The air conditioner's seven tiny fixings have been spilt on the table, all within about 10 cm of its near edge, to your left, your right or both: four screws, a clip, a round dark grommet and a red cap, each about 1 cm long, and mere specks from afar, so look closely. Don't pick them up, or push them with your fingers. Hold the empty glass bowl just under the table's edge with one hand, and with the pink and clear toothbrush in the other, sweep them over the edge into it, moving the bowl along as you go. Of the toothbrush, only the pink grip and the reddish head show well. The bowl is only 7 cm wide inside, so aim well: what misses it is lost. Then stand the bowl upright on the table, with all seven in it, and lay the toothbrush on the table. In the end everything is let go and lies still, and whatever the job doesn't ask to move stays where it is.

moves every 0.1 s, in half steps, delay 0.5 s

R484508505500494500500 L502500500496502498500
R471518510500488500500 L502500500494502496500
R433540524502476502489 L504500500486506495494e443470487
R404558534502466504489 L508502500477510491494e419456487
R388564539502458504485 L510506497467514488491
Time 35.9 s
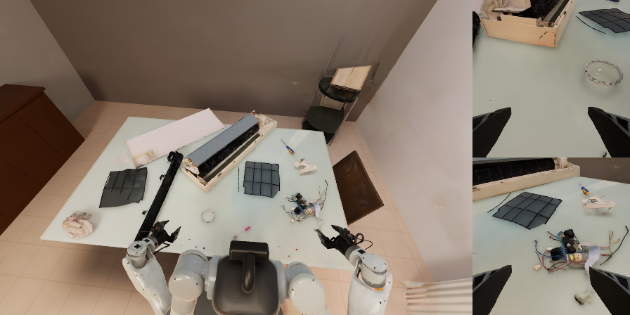C550 R620732329477556579596499528080e598725215 L419765346537557573590498456080e444749242

R384566543504454504491 L512504499461514484493
R386566543502452504488 L514502503459516484490e392432534
R390564540502450502491 L516504505459516484492e394422540
R396558538504444500489 L519514509463514490489
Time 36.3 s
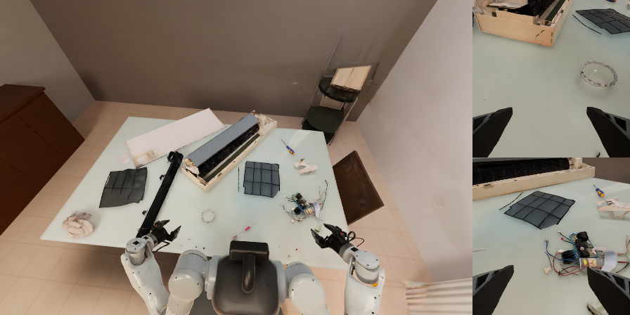C550 R610738332467555577592500540073e599725216 L420764346542561568588491453076e437745242

R402556538502440500492 L527514516471510492493
R410552537502438500491 L540516528480506495490
R418544539504438498494 L546520537486504499493e450442543
R460518532506462496500 L529512524494502500500e457438521
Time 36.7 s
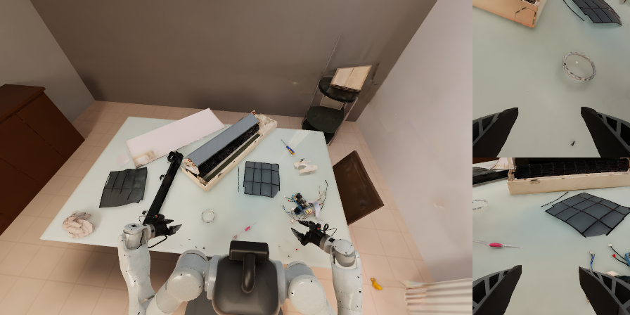C550 R586752340442552562574501568057e607726224 L423764346556570544580468450064e418735247

R464510540508458496494 L533526522492500506493e465446524
R436532534504438500495 L552534539496498508493
R425530550508426502494e442572680 L563532544499500510490
R415520561510420503500 L563528548500498508493e483482555
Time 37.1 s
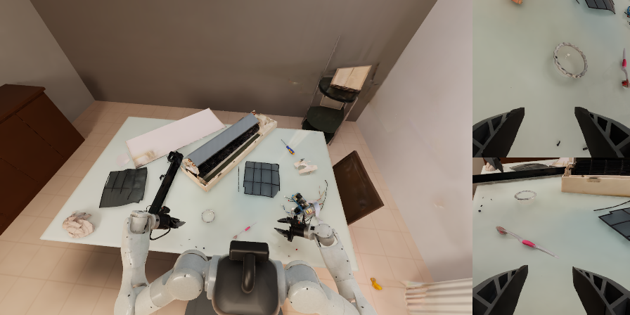C550 R564766345419549532538504592045e622724246 L430766351562573528575454453051e406726257

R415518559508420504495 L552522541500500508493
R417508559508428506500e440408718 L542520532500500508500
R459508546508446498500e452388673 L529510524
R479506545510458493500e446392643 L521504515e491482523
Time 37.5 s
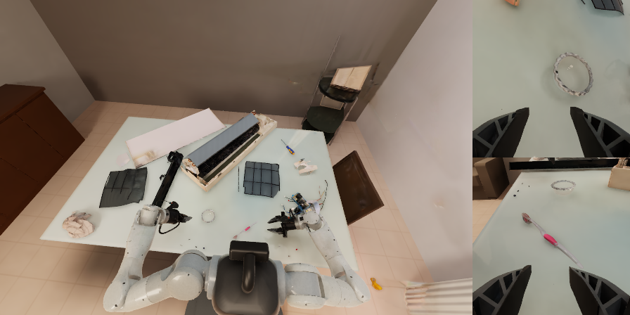C550 R555775346414551500503504600038e622728270 L438771359559577527578456455041e400718264

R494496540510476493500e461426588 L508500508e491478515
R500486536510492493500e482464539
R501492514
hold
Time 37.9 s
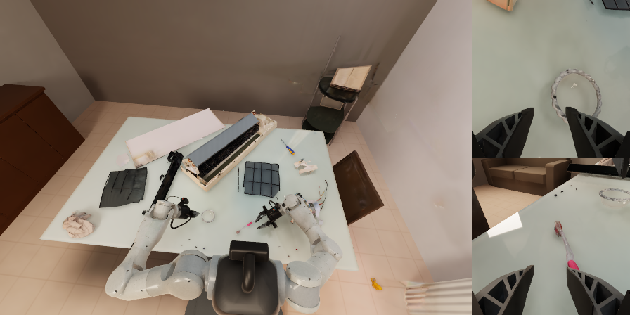C550 R539782350421546460456502590033e611729303 L448776367554580528581460457033e398717272

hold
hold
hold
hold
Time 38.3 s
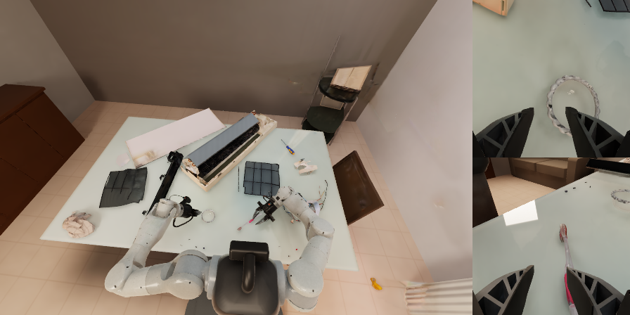C550 R537782356429550451443500582033e605717318 L450776368554579528581461456033e397715275

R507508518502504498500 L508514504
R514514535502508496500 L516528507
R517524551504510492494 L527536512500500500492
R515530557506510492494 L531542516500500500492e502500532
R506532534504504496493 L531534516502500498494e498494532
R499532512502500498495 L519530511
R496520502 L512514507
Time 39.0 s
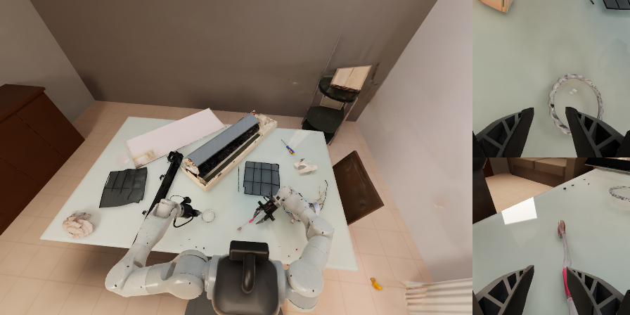C550 R539783359428552454446500584033e603717319 L451779368554580528581461456033e398715276

R496508498 L506502506
R498504496 L502498504
R498504496
R498502498 Le498492504
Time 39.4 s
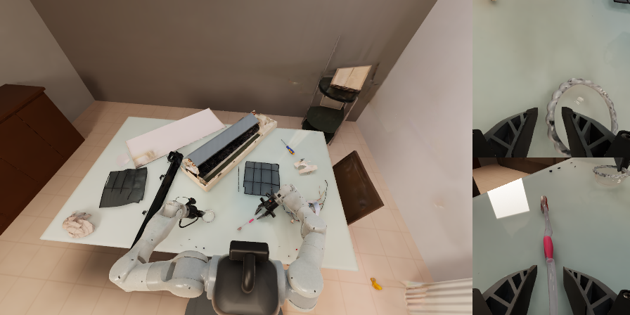C550 R542790367428556458450500586025e598718323 L456787371553580528581461456024e398716280

R498502498 Le496492504
hold
hold
hold
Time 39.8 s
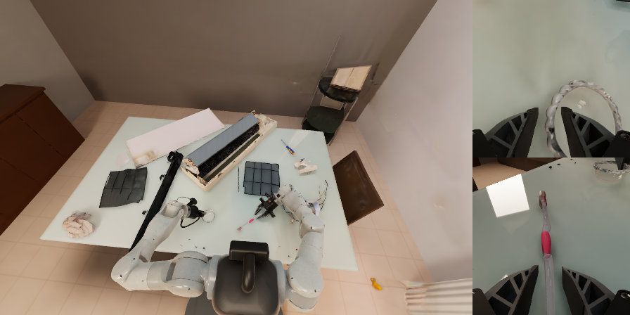C550 R542790367429556459450500586024e596718323 L457788371554580528581461456024e399718281

hold
R500502500
R500506500
R500506498
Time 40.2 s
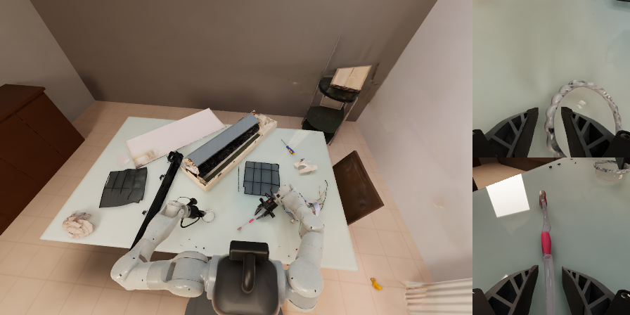C550 R541791367429556458450500586024e596718323 L457788371554579528581461456024e399717281

R500506498 Le491470513
R500506500 Le489466515
R500506500e492488508 L496502498
R500500500
R500500500500500500500
hold
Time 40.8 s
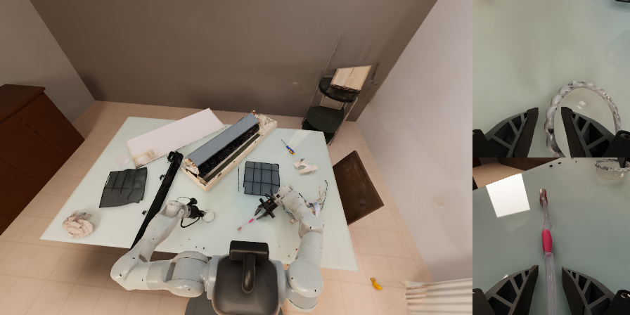C550 R541792366429556458449500586024e596719324 L457788372554579528581460456024e398716282

hold
R500500500500500500476 L498500500500500502475
R500500500500500500476 L498500500500500502475
R500500502500500500488 L502500500500500500489
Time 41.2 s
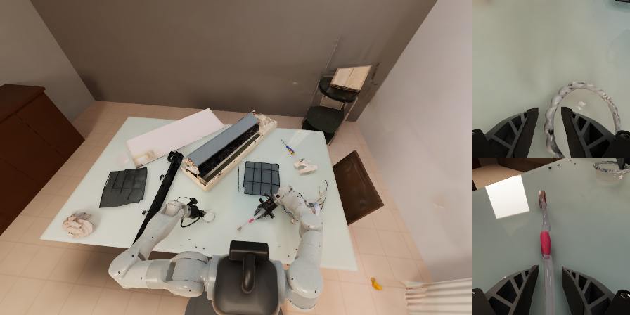C550 R541792366428555458450500586024e595717325 L457788372554579528581461456024e397714283

R500500502500500500491 L502500500500500500494
R500500502500500500491 L500500500500500500494
R500500502500502500491 L500500500500500500494
hold
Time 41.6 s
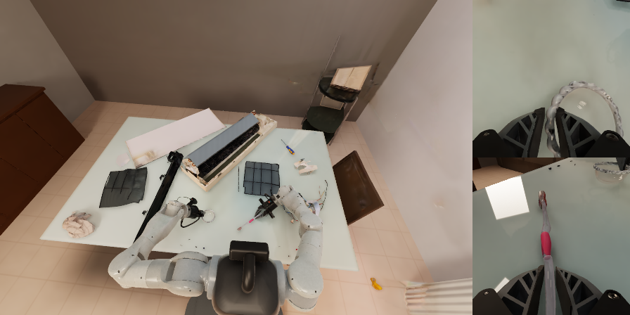C550 R540792366427555458450500587011e595717325 L457788372553580528581461456009e397713283

hold
hold
hold
R502492500 L500484500
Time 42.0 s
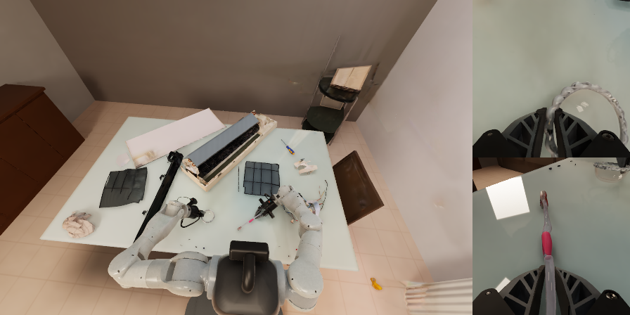C550 R540792366427555458450500586010e595718325 L457788371553580528581461456007e397713283

R502486500 L500466500
R498468502 L487454477502494502494
R494452502 L487456457500492502494e482274541
R498466504 L483480453496494506494e501290556
R486470495504506498491e534460492 L449504415495480512494e532308530
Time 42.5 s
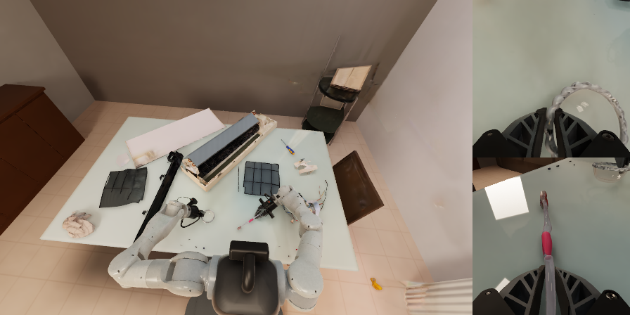C550 R540792366427555458450500587010e596717324 L457787371553580528581461456007e397710284

R465464482504510496491e549450483 L435506384499468510494
R450466465504512494491 L430508360497464510494
R437480458504518494491 L436506361496464508494
R433490446504518492491 L446504363496468506494
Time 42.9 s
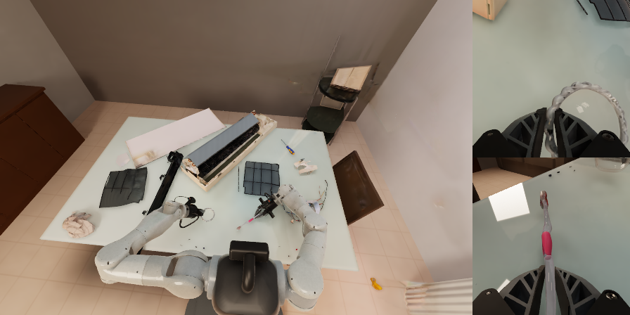C550 R540787365427554458450501587010e600714323 L457778368554578533582460459007e394687286

R433490446504518492491 L452506361496472504494
R429488446504516494491 L466508358496482502494
R429490446502518494491e515512479 L473508353496490502494
R427492444502518492491e509520483 L482514359494492500494
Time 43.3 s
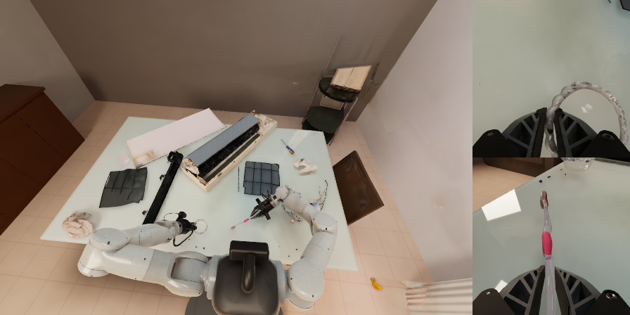C550 R530782361426558466459501591009e608707320 L445778347540580544592466479007e402656287

R423492442502518494491 L488518364494492500494
R422490440502516496491 L509542405496490500494
R421488442502516496491 L527564442494488500494
R439496449500510496491 L549576475498488498494e448608473
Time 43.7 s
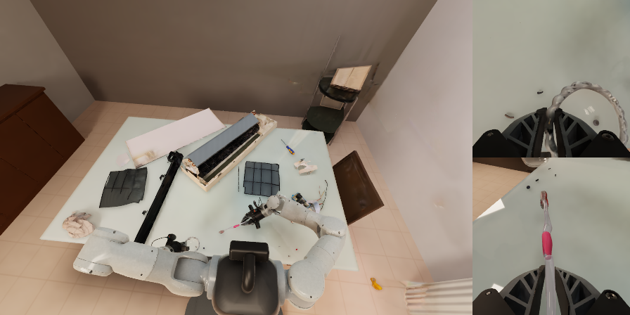C550 R516781351426564479473500596009e614705315 L436778320530581550595469493007e407648286

R453502453500506498491 L555582487500486498494e454622469
R474512463e494532492 L560582497500486496494
R486518463e499532486 L558582497500486496494
R496520472 L544562497502490498494
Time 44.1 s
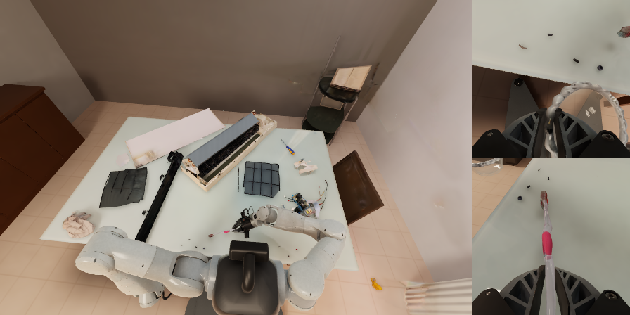C550 R501781342428569492488499599009e614709313 L436784298526582551595470500007e402657287

R499514482 L532542498502494500494
R499506490 L512520499
R500502492 L504506502
R500500496
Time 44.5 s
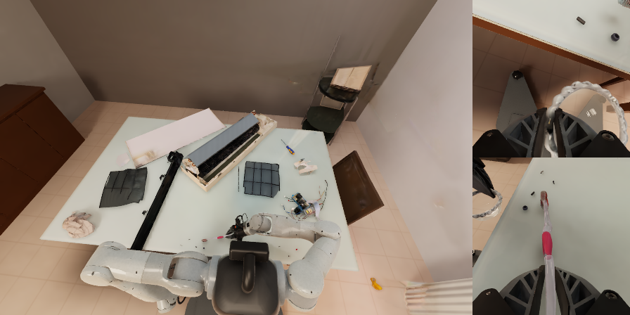C550 R494782334429571496493498600009e611714314 L446801295521583552594469511007e394680283

R502502496
R502502496
R500502496
hold
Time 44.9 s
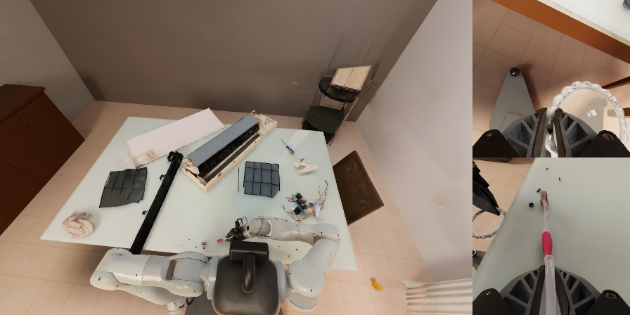C550 R494784331429570496493499600009e611716312 L451808295519582553594469514007e393694281

hold
R498502498498504502491 L501500510
R498502498498506504491 L501500522500498498494
R500514498500504502491 L502498542500494500494
R500524500500504498491 L503498554500492500494
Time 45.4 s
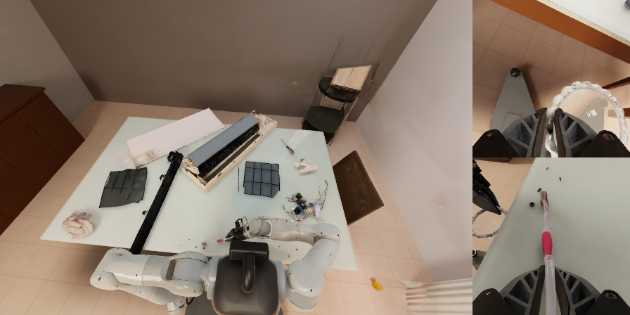C550 R494785331429570496493499600009e612716312 L451809295519582554594469514007e393694281

R501518490 L503496548502494498494
R501506478 L502496536
R506502460 L501498518
R509502447 L502498508
R511502441
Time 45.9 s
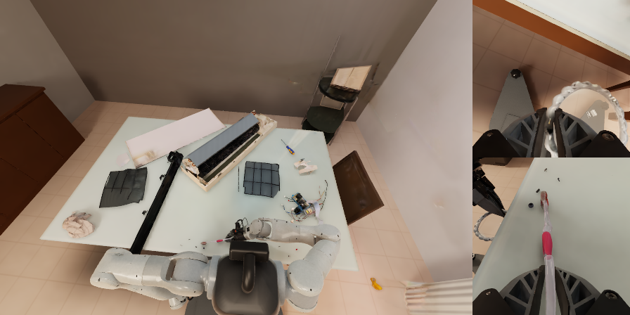C550 R494786330428569497496499600009e612717311 L451809300518583553593469517007e393693281

R511502441
R509504453e512516469
R506502466e508516473
R501488488 L496498500
